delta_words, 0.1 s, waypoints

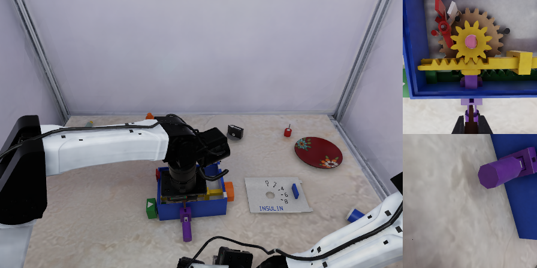R 35 608 277, -32 63 71, 22 -68 70, 0. L -46 554 411, -3 97 23, 99 1 10, 11. Camera 665, 0 64 77, 100 0 0

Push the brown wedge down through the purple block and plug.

R left 46 up 3 away 17 tipaway 5 tipleft 4 L up 1 away 1 cw 1 close 7
